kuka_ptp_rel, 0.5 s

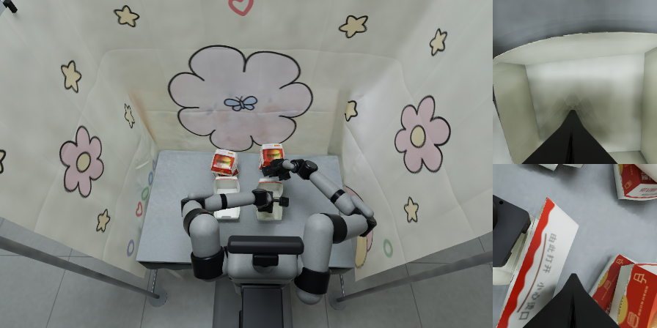R joints -31 45 -42 -106 -13 8 -65, 462 -68 139, 3 48 -88, 92 33 21, 0. L joints -38 17 -79 -94 -3 55 -36, 350 -58 15, 3 -20 -98, -99 10 -6, 0. Camera -169 44 1326, 51 1 -86, 2 -100 0

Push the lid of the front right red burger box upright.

R: PTP_REL {A1 -1.61, A2 0.18, A3 1.14, A4 0.77, A5 1.52, A6 -0.64, A7 -1.65}
L: PTP_REL {A1 -2.98, A2 2.89, A3 -0.04, A4 -7.53, A5 2.26, A6 4.37, A7 -0.42}
